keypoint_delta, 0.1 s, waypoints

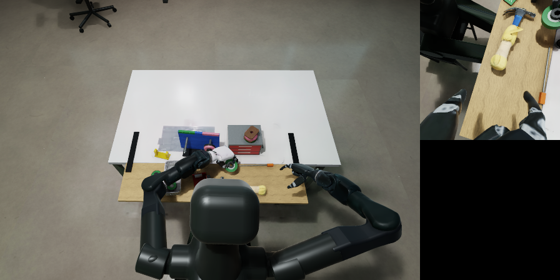R 338 1079 463, -48 87 -14, -26 2 97, 79, tips 8 75 177, 7 171 186, -5 90 119, -23 94 124, -42 95 121. L 91 1166 583, 22 97 -9, 81 -13 58, 29, tips -14 110 164, -14 164 173, 1 110 113, 22 112 112, 38 116 113. Camera 1257, -1 85 53, 100 1 0

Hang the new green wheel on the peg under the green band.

R499500500504500496500500504t500501500i500499500l500500500 L490467482470505519515501555t500500500l500500500
